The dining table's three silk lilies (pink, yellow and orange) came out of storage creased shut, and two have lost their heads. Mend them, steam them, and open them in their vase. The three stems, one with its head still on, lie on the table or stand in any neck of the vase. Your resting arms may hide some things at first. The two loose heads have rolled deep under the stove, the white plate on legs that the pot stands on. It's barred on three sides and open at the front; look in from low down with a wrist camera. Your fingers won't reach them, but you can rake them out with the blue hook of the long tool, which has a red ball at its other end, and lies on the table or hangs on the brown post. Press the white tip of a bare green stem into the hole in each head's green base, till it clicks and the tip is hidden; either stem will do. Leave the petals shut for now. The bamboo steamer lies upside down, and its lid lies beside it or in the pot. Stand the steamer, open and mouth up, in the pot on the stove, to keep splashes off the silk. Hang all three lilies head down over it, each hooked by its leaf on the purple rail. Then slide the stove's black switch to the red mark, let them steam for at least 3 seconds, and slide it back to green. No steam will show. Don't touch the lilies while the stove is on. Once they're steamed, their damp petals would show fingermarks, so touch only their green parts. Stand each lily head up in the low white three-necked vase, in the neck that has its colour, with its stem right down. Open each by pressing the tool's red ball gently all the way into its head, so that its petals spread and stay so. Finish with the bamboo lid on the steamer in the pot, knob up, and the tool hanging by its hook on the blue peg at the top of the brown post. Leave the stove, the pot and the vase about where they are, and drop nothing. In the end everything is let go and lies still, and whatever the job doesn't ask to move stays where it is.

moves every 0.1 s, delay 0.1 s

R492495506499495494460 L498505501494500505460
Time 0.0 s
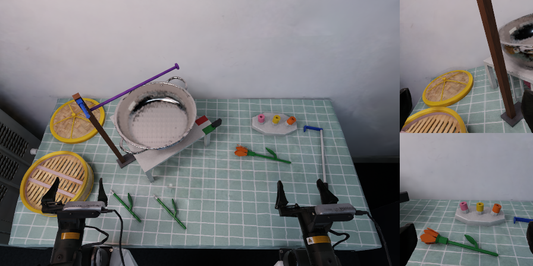C560 R567660303497512599600498503100 L416658305489510599594533507101

R485489512498491487460 L496509502488500511460
R479483517500487482474 L493513503482500515460
R476479520502486479493 L492513503480500517469
R474481522503486479500 L491513502480500517482
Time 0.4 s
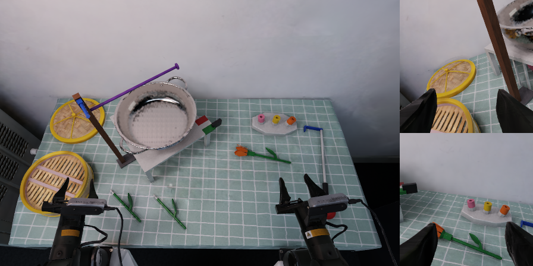C560 R563659307489518598598487513060 L414661306487522597590543503048

R472483523503485479500 L491513501480501517494
R469486524504485480500 L490512500480502516500
R467487524505485480500 L489512500479502516500
R465491524506485480500 L488512499479502516500
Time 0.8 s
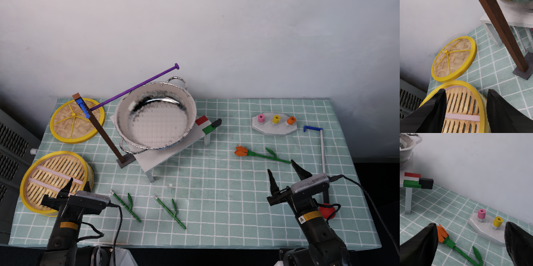C560 R554656314477522595589466530060 L411666306482539590581558491036

R463493524506485480500 L487512498479502515500
R461497523507485480500 L486512497479503515500
R460499522507485481500 L486512497479504514500
R473498515506490488500 L490508498485503510500
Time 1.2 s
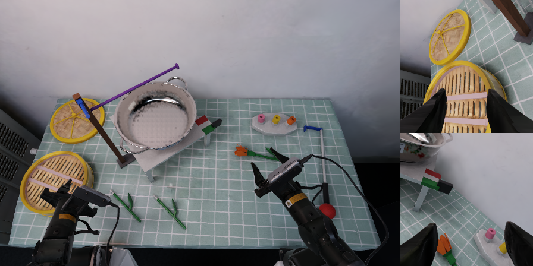C560 R542656322465526590572446544060 L407670305476555580569567474036

R473500514506491489500 L491507498485504509500
R468504515506490488500 L491508497484503508500
R472502513506491489500 L493506498487503506500
R471504512506491489500 L491507497486503506500
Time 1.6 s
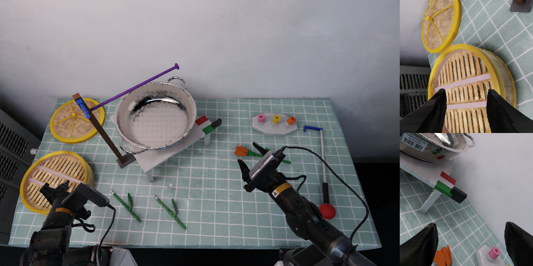C560 R532659326458529586557435550060 L404672304471565570560569460036

R467508512507490488500 L489507496483504508500
R472506511507491489500 L491506497485503506500
R470508510507491489500 L491506496485503506500
R467511509507490489500 L489507496484504507500
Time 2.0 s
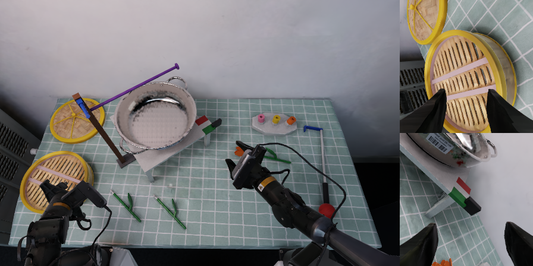C560 R523663329453532582541426553060 L401675303468573560553567448036

R470510508507491490500 L489506496485504507500
R470512506508491489500 L489505495484504507500
R467515505508490489500 L487505494483504507500
R471513505507491490500 L488505495484504506500
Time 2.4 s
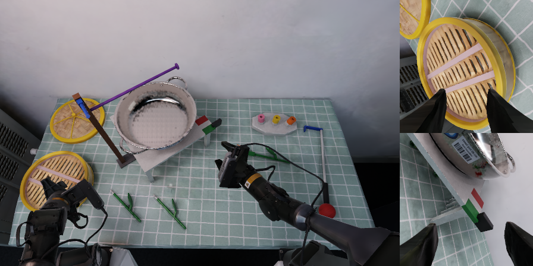C560 R513669331449535578525419552060 L398676302465579550546561435036

R470516503508491490500 L488505494484505506500
R468518502508490490500 L487505494483505506500
R470517501508491491500 L488504494484504506500
R471519499509491490500 L488504493483505506500
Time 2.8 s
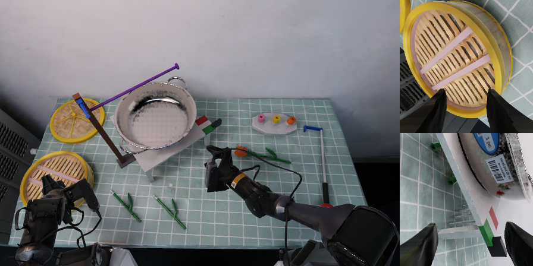C560 R503677331444538574507413549060 L394678300461584538539552424036

R470521497509490490500 L487504493482505506500
R473519497509491491500 L488503493483505505500
R474519496508491491500 L488503493483505504500
R476518496508492492500 L489502493484504504500
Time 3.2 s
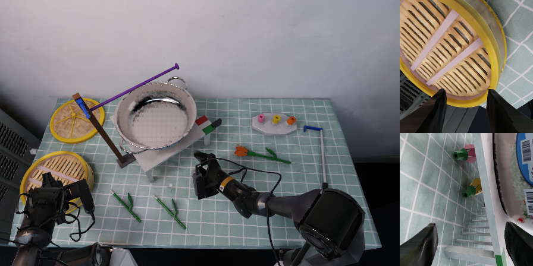C560 R495686330441540570490410543060 L390679298458587525532540414036

R478517496508493493500 L489502494486504503500
R482514497507494494500 L491502494488503503500
R488507499505496497500 L493501496491502502500
R493501501503498500500 L491501495488503502500
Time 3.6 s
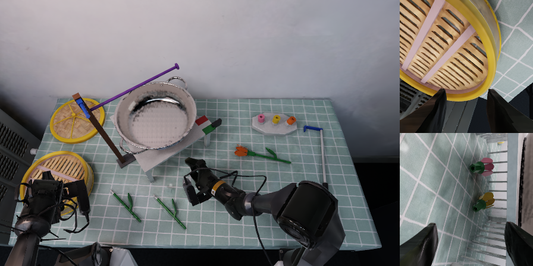C560 R489692328439541568478409536060 L387680297455588516527530409036

R495497502 L489502494485504503500
R496496502 L489502493484505503500
R497496502 L492501494488504502500
R497496501 L492501494489503502500
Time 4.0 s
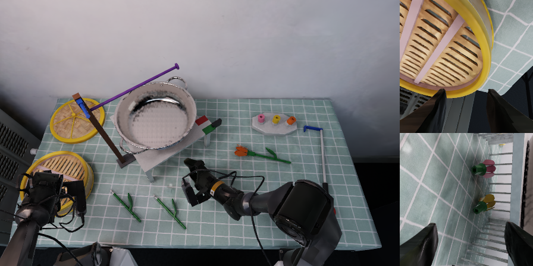C560 R488693328439541568478409535060 L385681296454588506523519404036

R497497501 L491500494488503502500
R498498500 L490500494486503502500
L490500494486503502500
L493500495489503501500
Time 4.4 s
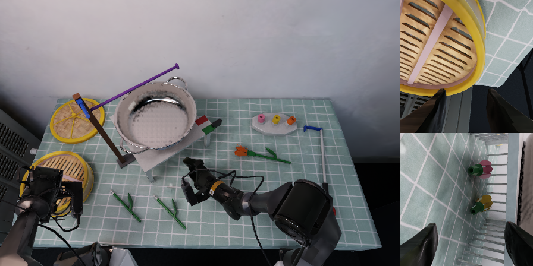C560 R487692328438540568479408534060 L382681295452588498519508402036

L495500496493502501500
L497500497495501500500
L498500497496500500500
L498500497497500500500
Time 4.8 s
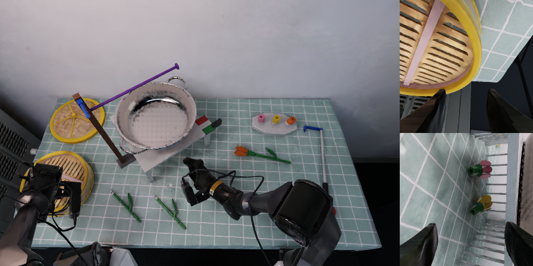C560 R487692328438540568479408534060 L381681294452587494517503402036

L499500498
hold
hold
hold
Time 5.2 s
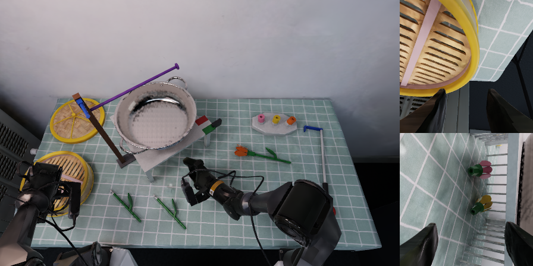C560 R487692328438540568479408534060 L381681294452587492518501402036

hold
hold
L497512497499500500494
L495522494499500500494
L494526494
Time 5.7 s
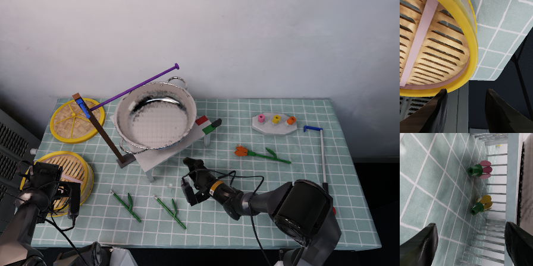C560 R487692328438540568479408534060 L380682293451587491518499402032

L495525496
L496522498
L497519497
L498516498
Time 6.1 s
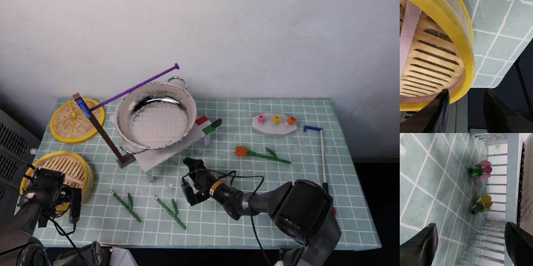C560 R487692328438540568479408534060 L378689292451587490517498401031

L500512498
L500510499
L500511498
L500512498
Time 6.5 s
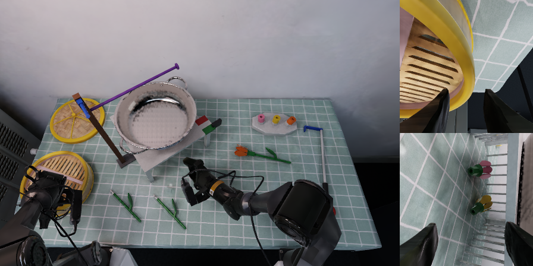C560 R487692328438540568479408534060 L377693292451587491517499401031

L500512498
L500511499
L501508499
L502506499
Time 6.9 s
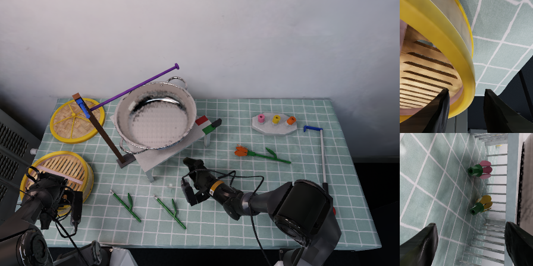C560 R487692328438540568479408534060 L377695292451587491517499401031

L502505498
L502504498
L503504498
L503504498
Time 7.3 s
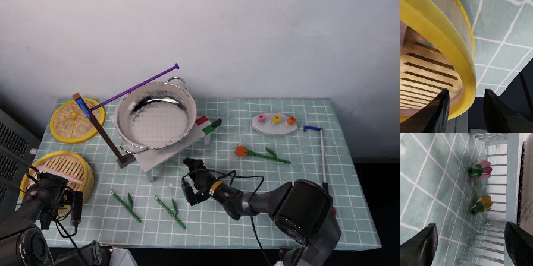C560 R487692328438540568479408534060 L376695292451587491517499401031

L502503499
L501502500
hold
hold
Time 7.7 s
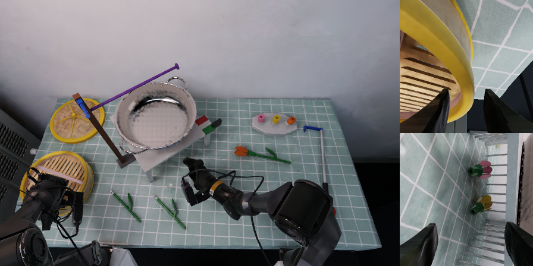C560 R487692328438540568479408534060 L377696291451587491517500401031

hold
hold
L500500500500500500469
L500500500500500500469
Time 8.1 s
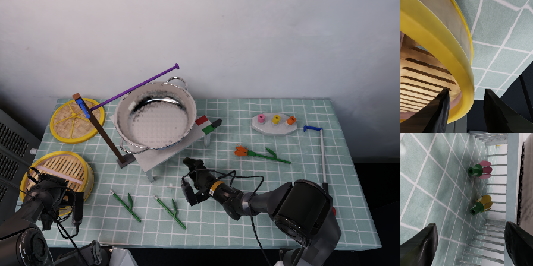C560 R487692328438540568479408534060 L377696291451587491517500401016

L500500500500500500484
L500500500500500500494
L500500500500500500494
L500500500500500501494
R507488511497507504474 L500485501
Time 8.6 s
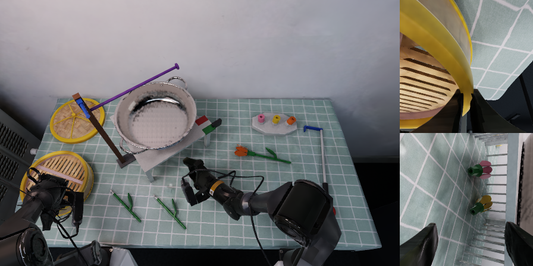C560 R487692328438540568479408534060 L377696291451587491517500402007

R513476522495513508474 L500470502500501501494
R518468528493517512487 L499472502
R522466531491519513500 L499479505
R518476522492515510500 L499488507504500501494
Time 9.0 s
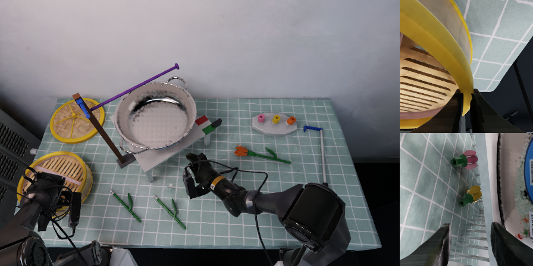C560 R490685333443537573491408539034 L377692290452587488516496401007

R517478518492513510500 L498484522511501501494
R518476517492513512500 L498477536518502502494
R516478516493512511500 L498478537519502502494
R518474516492512513500 L499474543522504503494
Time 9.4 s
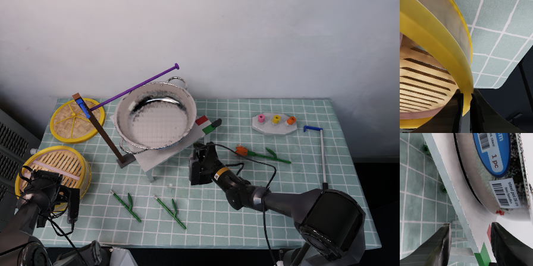C560 R495677339449536578508411545034 L377689294451587495516503401007

R520470516490513515500 L500470549525505503494
R522465515489514518500 L501463555529505503494
R522462513489514520500 L502457558531505503494
R522462510489513521500 L504452556531506502494
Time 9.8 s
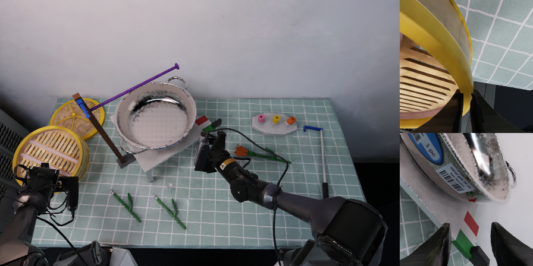C560 R501666343455534582529419550034 L377682306449585516511524404007

R521462507489511522500 L506448554531506502494
R519462504490509522500 L508443552531507502494
R517461502490508523500 L510440550532507503494
R514461500490506524500 L512435547532507502494
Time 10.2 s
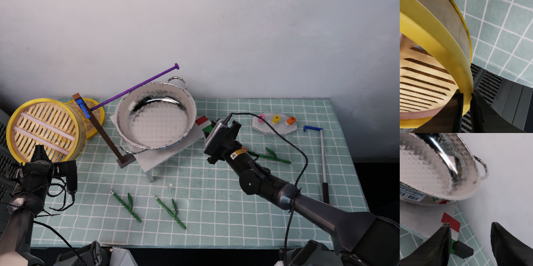C560 R507654345457532585554434552034 L378669320450576540505549413007

R512460498490505524500 L513431544533507502494
R511462497489504524500 L515427540533508502494
R510463496489503524500 L517424537533508502494
R508468496490502522500 L517426531531508501494
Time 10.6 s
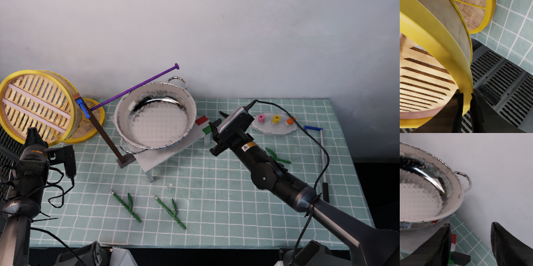C560 R510641345455528585572456553034 L381653331451561562498570429007

R506473496490501519500 L517430526529508501494
R505477496491500517500 L517434521526507501494
R504479496491500516500 L517435517525507502494
R503479496491500516500 L518433514525507502494
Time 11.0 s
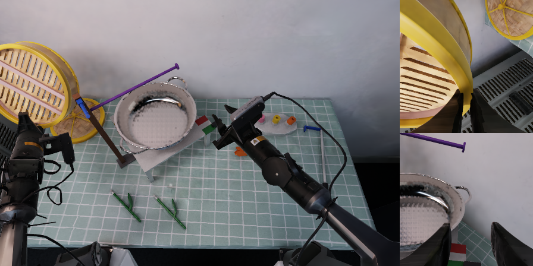C560 R512632344451526583581477555034 L385639338455546577494584446007

R503479496491500516500 L519432512526508502494
R503479496491499516500 L520430510526508502494
R502480495491499516500 L521429507526508502494
R502480495491499515500 L521429505526508501494
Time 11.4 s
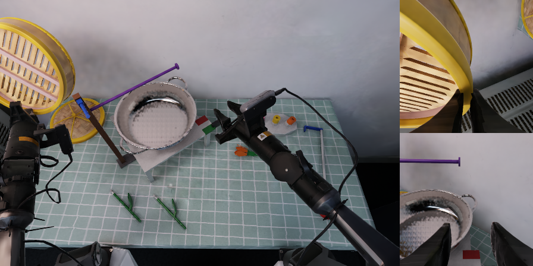C560 R513626343447525581584497555034 L388625341459531586490592462007

R501480495491498515500 L522429501526508501494
R501480495490498515500 L523429498525509502494
R500480494490498514500 L524429495525509501494
R500486495493498510500 L519442495520507501494
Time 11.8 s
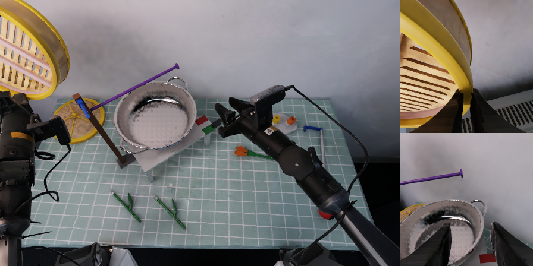C560 R514620342443523579582516554034 L392611341463514592488597480007

R500487495493498509500 L520443493520507502494
R500486495493497509500 L521440490521508502494
R500483495491497512500 L524435488523509502494
R500486495493498509500 L521442488521508502494
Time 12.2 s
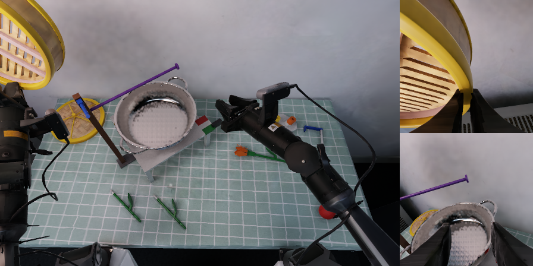C560 R514617342440523576579530553034 L396600341468502595486599493007

R498485494494497510500 L522442485521508502494
R497482493494496511500 L523441482521508502494
R496478492494495513500 L524437480523509502494
R496481493495496510500 L521444481520508502494
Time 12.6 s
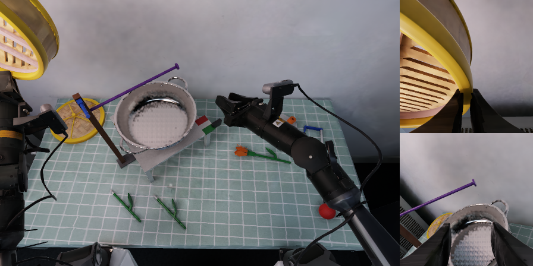C560 R513613341436522574574543552034 L400589338473489596485599507007

R495475491494494513500 L526437475523510502494
R494468488493492517500 L531430468526512502494
R493460484493489521500 L538425463529515502494
R494470487495491515500 L531439468523512503494
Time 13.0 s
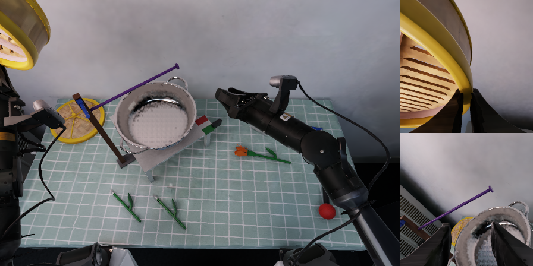C560 R512604338429515569563558552034 L406576334480472594486596525007

R493468486496490515500 L533442467523513503494
R494464484496489515500 L535451470520515501494
R494458481497487518500 L540455472520519500494
R495466484497489515500 L535462474517516500494
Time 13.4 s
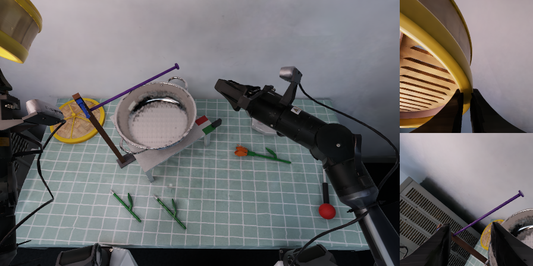C560 R510593334422505562546570554034 L415563327491455589489589544007

R496480490499492509500 L538472481515519499494
R498491495499495503500 L542481487512522499494
R498497498 L544492494509524497494
R499499499 L544503502504525496494
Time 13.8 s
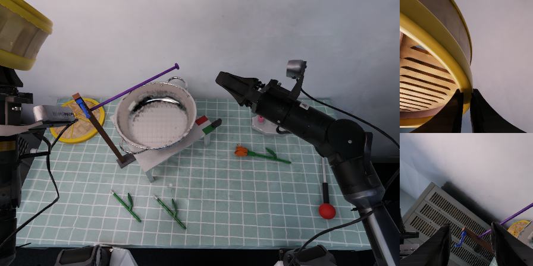C560 R510586332418497557535576555034 L426557324508445583500583555007

R499499499 L534507505502519497494
L532512508499518496494
R499499499 L533516510498517496494
R499500499 L533517509498518496494
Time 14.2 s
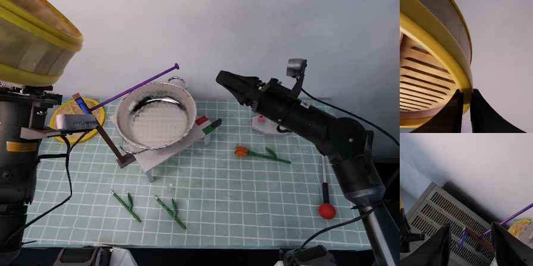C560 R510586332417497556535576555034 L438561326524445580513583554007

L534518507498518496494
L535517505497518495494
L535517503497517496494
L525507498500512496494
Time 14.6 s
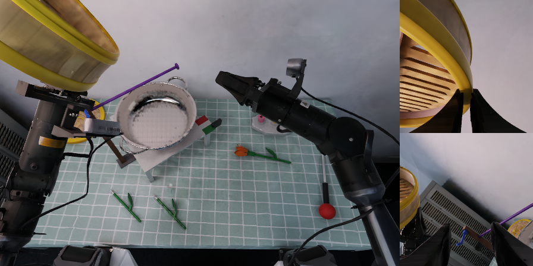C560 R509586331417498556535576555034 L449571331537451579523587543007

L520503496501511496494
L518501495501510496494
L517501494501510496494
L516501494501509496494
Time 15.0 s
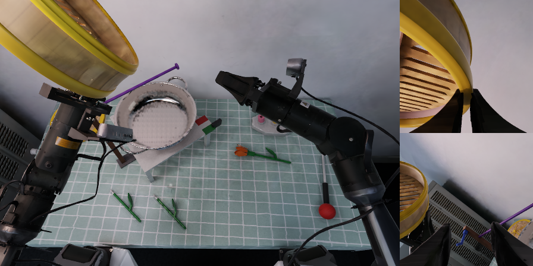C560 R509586331417497556535576556034 L455576332544454577528588537007

L514500494501508496494
L512498494502507497494
L510496494502506497494
L509495494502506496494
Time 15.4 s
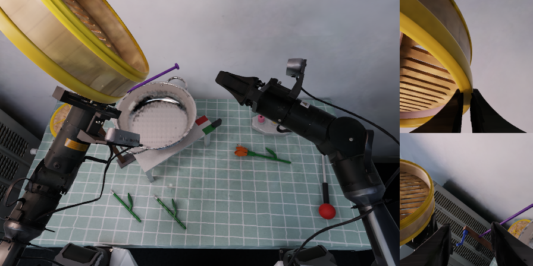C560 R509586331417497556535576556034 L459579332548455576531589533007

L510495494502506496494
L509495494502506496494
L506493494503504496494
L503491494503503496494
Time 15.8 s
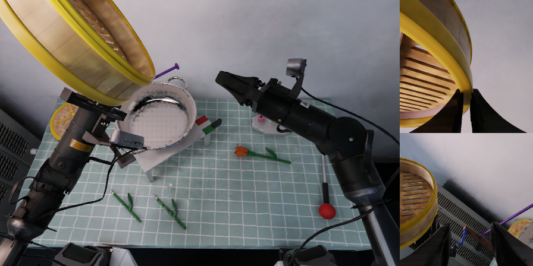C560 R509586331417497556535576556034 L462581332550456575532590531007

L502490494503503496494
L501489494503503497494
L501489494503503497494
L501490495504502497494
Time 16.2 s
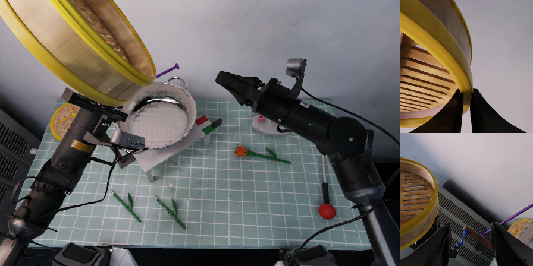C560 R509586331417497556535576556034 L462581332551456574533590530007

L501490495504502498494
L500492497503501498494
L499495498
L499497499
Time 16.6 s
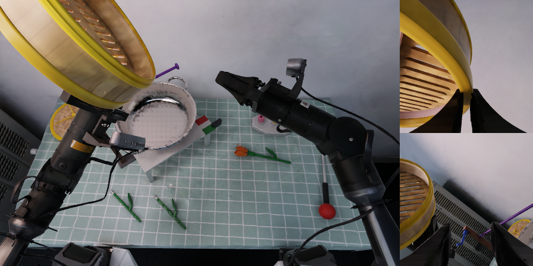C560 R509586331417497556535576556034 L463579331551453572535588532007

L499498500
hold
hold
L512509498498505500494
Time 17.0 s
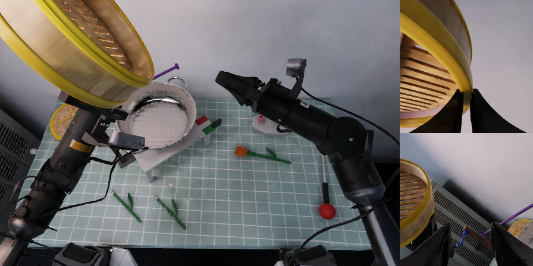C560 R509586331417497556535576556034 L463579330551453572536588532007

L524518496496510500494
L533525495494513499494
L536532493492515499494
L536534492492515499494
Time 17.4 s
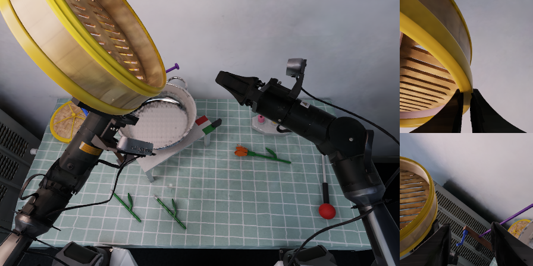C560 R509586331417497556535576556034 L470582329558454567540588526007

L533533491492514500494
L525524492494511500494
L520520491495509499494
L518518490496508499494
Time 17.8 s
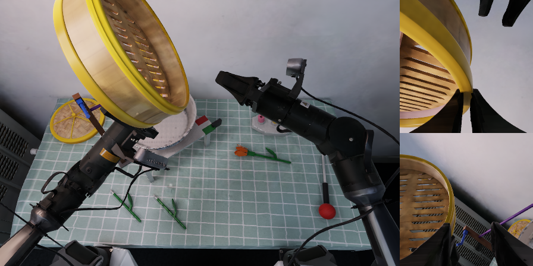C560 R509586331417497556535576556034 L480591326567459562543589514007

L517517490496508500494
L514516492497506501494
L512514493497505500494
L510513493497505500494
